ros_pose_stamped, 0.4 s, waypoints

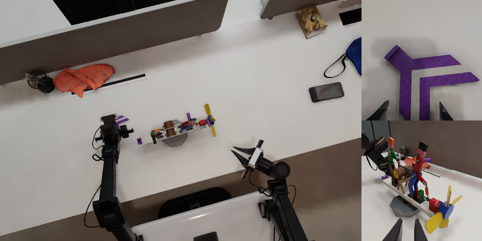R 287 -202 205, 69 72 -6, 72 -69 0, 14. L 528 278 25, 53 2 -85, -2 -100 -3, 48. Camera 277 27 1353, 16 -4 -99, -26 -97 0
right_pose: {position: {x: 0.2867, y: -0.2023, z: 0.2049}, orientation: {x: -0.670, y: -0.284, z: -0.631, w: 0.269}}
right_gripper: {position: 0.0140}
left_pose: {position: {x: 0.5276, y: 0.2783, z: 0.0253}, orientation: {x: -0.961, y: 0.014, z: -0.274, w: 0.014}}
left_gripper: {position: 0.0482}

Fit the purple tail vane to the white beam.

right_pose: {position: {x: 0.2865, y: -0.2021, z: 0.2051}, orientation: {x: -0.670, y: -0.284, z: -0.631, w: 0.270}}
right_gripper: {position: 0.0147}
left_pose: {position: {x: 0.5324, y: 0.2786, z: 0.0141}, orientation: {x: -0.962, y: 0.015, z: -0.273, w: 0.014}}
left_gripper: {position: 0.0493}
